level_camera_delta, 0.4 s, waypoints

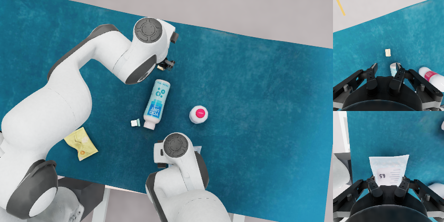R 62 1163 -76, 13 98 -17, 0 17 98, 69. L -40 1064 265, 2 100 0, 89 -2 -46, 58. Camera 1198, 0 100 9, 100 0 0

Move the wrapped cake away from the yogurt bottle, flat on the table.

R504510509502501499466 L518550522500492502500
